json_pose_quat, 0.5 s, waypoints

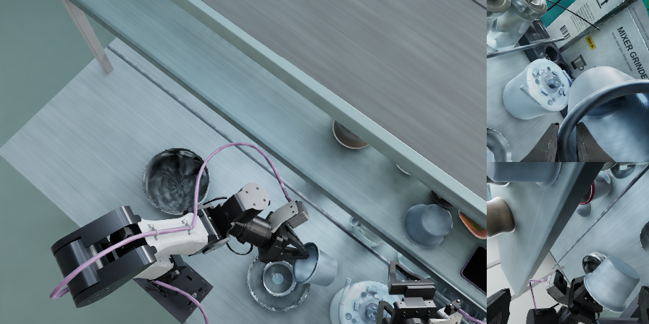R 230 -159 497, 53 53 -66, -54 -39 -75, 88. L 209 -9 349, 29 -88 -38, -49 -48 73, 12. Camera 44 13 1305, 24 20 -95, 64 -77 0
{"right": {"position": [0.230, -0.159, 0.497], "rotation": [0.391, -0.821, 0.392, -0.139], "gripper": 0.088}, "left": {"position": [0.209, -0.009, 0.349], "rotation": [0.490, 0.819, -0.143, 0.262], "gripper": 0.012}}

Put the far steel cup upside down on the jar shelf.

{"right": {"position": [0.213, -0.146, 0.497], "rotation": [0.441, -0.788, 0.425, -0.057], "gripper": 0.089}, "left": {"position": [0.234, -0.046, 0.415], "rotation": [0.560, 0.754, -0.125, 0.320], "gripper": 0.000}}
